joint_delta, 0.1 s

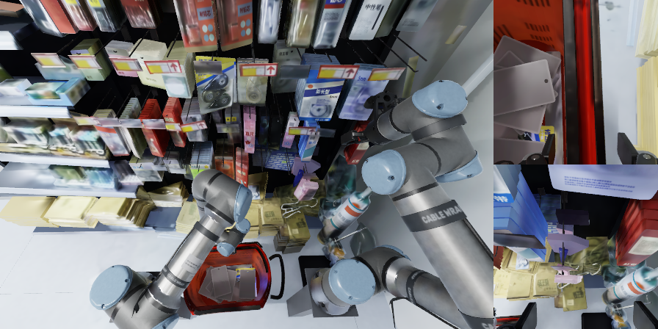R joints -72 -53 -112 -78 82 17, 371 -418 1164, 47 0 -88, -1 -100 -1, 88. L joints -126 -163 -112 -4 101 -129, 296 48 368, -1 26 -97, 100 3 -1, 62. Camera -115 -31 1662, 63 -2 -78, -2 -100 1

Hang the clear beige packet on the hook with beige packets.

L470550485418497581460
